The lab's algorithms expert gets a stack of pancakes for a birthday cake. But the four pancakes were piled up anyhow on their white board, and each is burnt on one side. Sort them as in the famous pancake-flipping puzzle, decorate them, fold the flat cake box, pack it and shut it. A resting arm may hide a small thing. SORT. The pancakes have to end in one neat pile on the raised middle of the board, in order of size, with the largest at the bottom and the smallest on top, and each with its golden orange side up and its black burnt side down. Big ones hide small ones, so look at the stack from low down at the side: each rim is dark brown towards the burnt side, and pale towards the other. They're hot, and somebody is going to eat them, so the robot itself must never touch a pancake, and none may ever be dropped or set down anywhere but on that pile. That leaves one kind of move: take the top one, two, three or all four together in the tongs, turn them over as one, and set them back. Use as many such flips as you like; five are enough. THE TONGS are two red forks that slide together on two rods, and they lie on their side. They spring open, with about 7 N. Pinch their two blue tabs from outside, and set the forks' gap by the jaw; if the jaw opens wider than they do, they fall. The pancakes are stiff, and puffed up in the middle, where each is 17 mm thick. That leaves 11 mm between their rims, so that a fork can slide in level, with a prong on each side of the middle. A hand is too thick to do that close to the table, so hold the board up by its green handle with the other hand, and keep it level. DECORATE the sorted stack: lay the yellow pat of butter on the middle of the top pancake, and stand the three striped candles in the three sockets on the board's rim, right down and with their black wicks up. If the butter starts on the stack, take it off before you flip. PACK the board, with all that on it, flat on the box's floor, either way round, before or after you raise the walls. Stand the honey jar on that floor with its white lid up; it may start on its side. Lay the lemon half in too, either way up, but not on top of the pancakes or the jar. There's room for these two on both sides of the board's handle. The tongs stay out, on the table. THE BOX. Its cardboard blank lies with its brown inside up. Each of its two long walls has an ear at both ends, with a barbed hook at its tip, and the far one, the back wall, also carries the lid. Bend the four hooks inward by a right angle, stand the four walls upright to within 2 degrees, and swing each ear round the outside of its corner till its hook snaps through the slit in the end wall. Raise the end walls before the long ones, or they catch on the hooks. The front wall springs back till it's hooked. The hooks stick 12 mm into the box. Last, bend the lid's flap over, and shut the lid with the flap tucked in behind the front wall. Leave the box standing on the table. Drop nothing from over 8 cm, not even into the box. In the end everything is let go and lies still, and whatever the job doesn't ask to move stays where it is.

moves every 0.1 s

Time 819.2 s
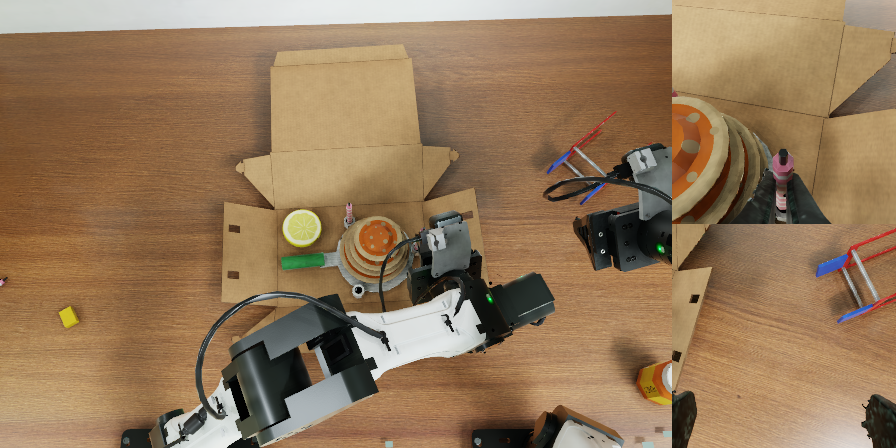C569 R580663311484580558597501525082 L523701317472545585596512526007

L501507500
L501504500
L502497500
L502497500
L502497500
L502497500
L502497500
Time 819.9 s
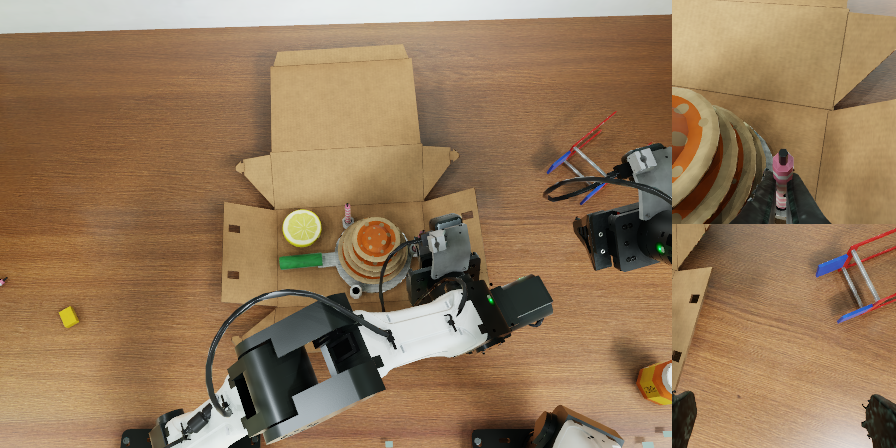C569 R580663311484580558597501525082 L523703317471545584596514525007

L502497500
L502497500
L501497500
L501497501
L501497500
L501499500
L500500500500500500500
L500500500500500500514
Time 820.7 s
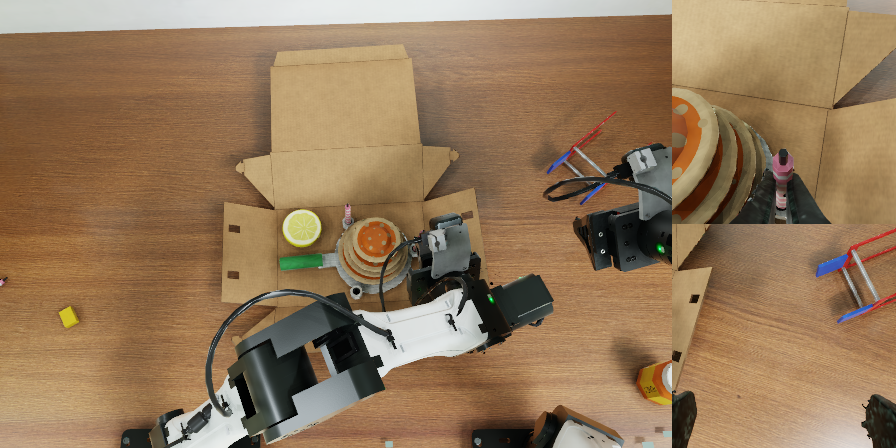C569 R580663311484580558597501525082 L523703317471546584596514525009

L500500500500500500514
L500499500500500500509
hold
hold
L501498501
L504481496503500498500
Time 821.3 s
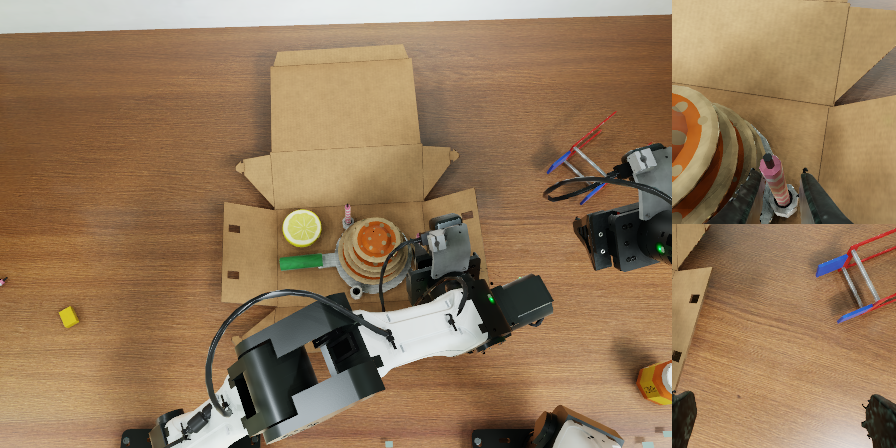C569 R580663311484580558597501525082 L523703317471547583596515525020

L506464491505500496500
L508458488506500495500
L511453486506500493500
L511447488507501492500
L509445492507500491500
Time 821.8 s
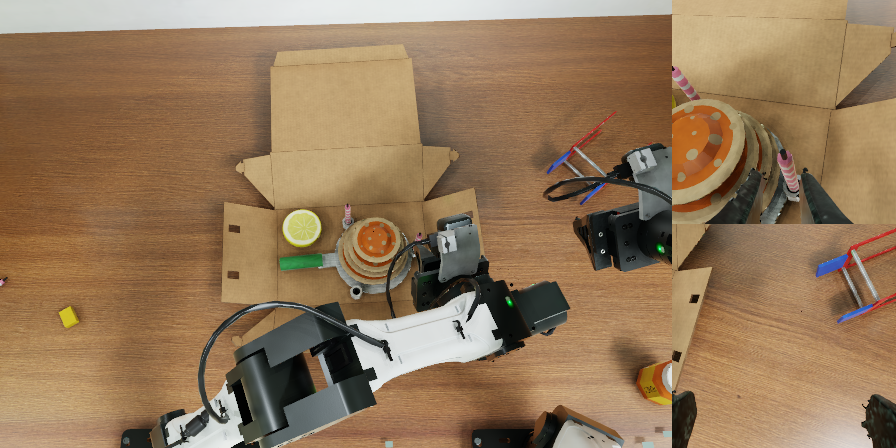C569 R580663311484580558597501525082 L524694313469547583595519525020

L492454494502501493510
L476464495497503494510
L475475495496503497505
L469486496492505500500
L463495496490506503500
